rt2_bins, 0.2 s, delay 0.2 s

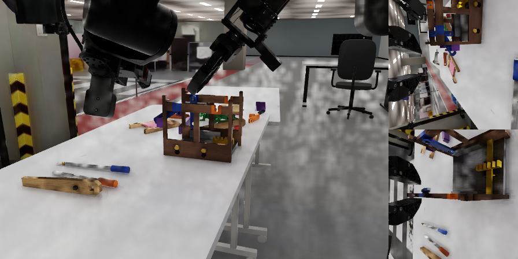R 413 22 197, 63 -4 -77, 4 100 -2, 25. L 533 136 224, 21 -88 -43, 98 18 11, 37. Camera 174 842 318, 27 -92 -27, -96 -28 0

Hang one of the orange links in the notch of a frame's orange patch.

0 123 105 129 137 136 107 188 128 128 128 128 128 128 156
